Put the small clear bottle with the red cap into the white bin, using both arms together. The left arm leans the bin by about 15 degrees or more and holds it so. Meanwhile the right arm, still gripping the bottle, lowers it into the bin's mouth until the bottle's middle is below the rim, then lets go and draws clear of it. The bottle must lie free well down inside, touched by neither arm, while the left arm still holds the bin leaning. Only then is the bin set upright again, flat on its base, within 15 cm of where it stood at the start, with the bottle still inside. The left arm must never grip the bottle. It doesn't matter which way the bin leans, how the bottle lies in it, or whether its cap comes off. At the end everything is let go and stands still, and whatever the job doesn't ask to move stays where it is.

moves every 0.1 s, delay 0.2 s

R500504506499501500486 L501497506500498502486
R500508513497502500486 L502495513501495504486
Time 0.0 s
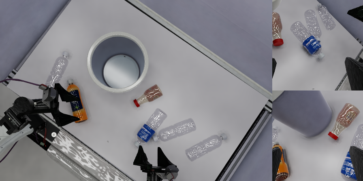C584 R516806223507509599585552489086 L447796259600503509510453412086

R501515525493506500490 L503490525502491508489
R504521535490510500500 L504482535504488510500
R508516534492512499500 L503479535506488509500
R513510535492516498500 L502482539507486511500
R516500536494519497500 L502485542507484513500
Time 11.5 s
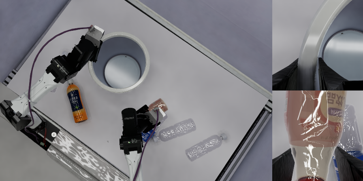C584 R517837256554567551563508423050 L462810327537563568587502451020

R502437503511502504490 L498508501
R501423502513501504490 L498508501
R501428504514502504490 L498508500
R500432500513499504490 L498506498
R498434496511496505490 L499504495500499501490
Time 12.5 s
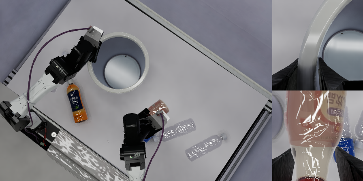C584 R515810252545571555567513427050 L462810327538562569587502451020

R483431499509484508490 L504479464515499503490
R479440499506481509490 L505477460517499503490
R482457501504484507490 L503481468514499503490
R480466501503482507490 L502483466514499503490
R478469501503481508490 L501483465515498503490
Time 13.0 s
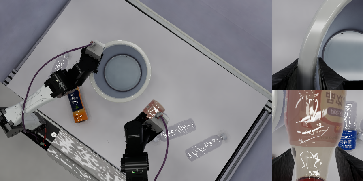C584 R509791249529572563578520441050 L464804316537551577587511451020

R481469504506484507490 L498485470514498503490
R480472507507484507490 L499486467515498503490
R480478506506484507490 L498488470514498503490
R481478509507484507490 L498489469514497503490
R486478510508489505490 L497492479511497503490
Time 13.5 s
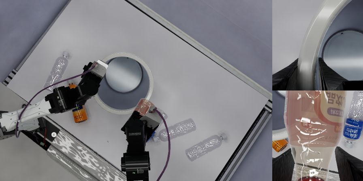C584 R502788248510579561587523457050 L466799303538539584586520452020

R490482510508491505490 L497494483509497502490
R492482511509492504490 L496495485508497502490
R492483512510492504490 L496495484508497502490
R493482514511494504490 L496495485507497503490
R494481515511495504490 L495496488506497502490
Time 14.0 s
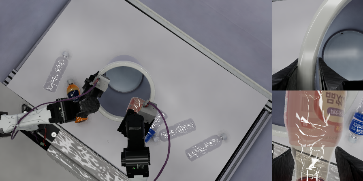C584 R496789249497582557592525468050 L468797295537529588585526455020

R496482516511496504490 L494497491505497502490
R497484518511496503490 L494497491505498502490
R498484517511497503490 L494497490505498502490
R498483517512497503490 L495497490505498502490
R499483517512498503490 L495497492504498502490
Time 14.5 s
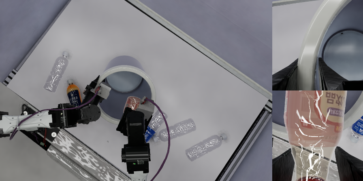C584 R494791250491583555593527475050 L468796291537525590585529457020

R500482517512499503490 L494497495503498502490
R501477517514500503490 L494498498503498502490
R501475517515501502490 L494498498502498502490
R501475517515501502490 L494498498502498502490
R501475517515502502490 L493498498502498502490
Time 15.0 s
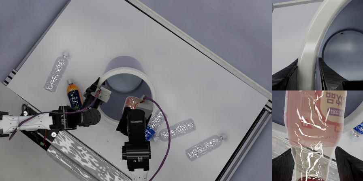C584 R494793249488585552594527477050 L469796289537522590585530458020

R501475517515502502490 L494498498502498502490
R501475517515502502490 L494498498502498502490
R501476517515502502490 L494498498502498502490
R501476517515502502490 L493498498502498502490
R501475516515502502490 L493498498502498502490
R501471515516502502490 L494498498502498502490
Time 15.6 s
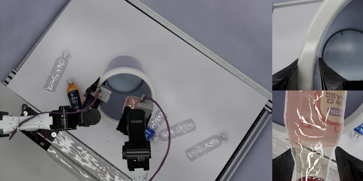C584 R494793250488585552594527477050 L469796289537522590585530458020

R501470514516502502490 L494498499502498502490
R500500500500500500490 L500500500500500500490
hold
hold
R500493506505501501490
R500488510508501501490 L501500498
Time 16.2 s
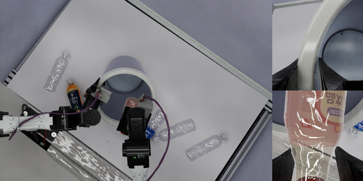C584 R494796248489588547594525476050 L469796289537522590585531458020

R499487510508501501490
R499485511509501501490
R499485511509501501490
R499486517512502502490
R499488524514503502490
R499493537517504503490
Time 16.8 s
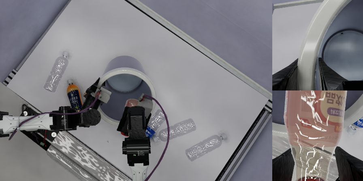C584 R494798248489589544594524476050 L469796289537522590585531458020

R498491548522506504490
R498483546524506504490
R497483549524506504490
R496483551522505504490
R497483544520504503490
